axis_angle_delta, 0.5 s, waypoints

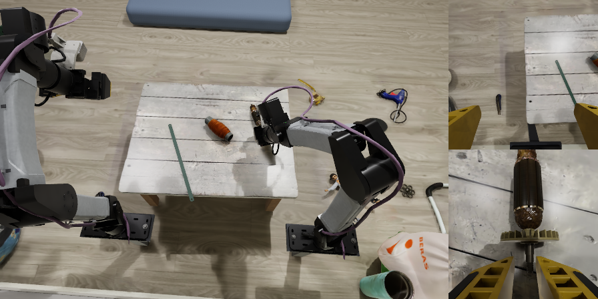R 341 -133 329, 47 15 -87, 30 -95 0, 21. L 271 354 613, 46 -1 -89, 2 -100 2, 94. Camera -138 -19 1137, 45 2 -89, 6 -100 1

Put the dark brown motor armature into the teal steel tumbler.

right position: 0.0 -0.2 -0.1; rotation: -0.40 0.76 -0.52 0.1; gripper: 0.8
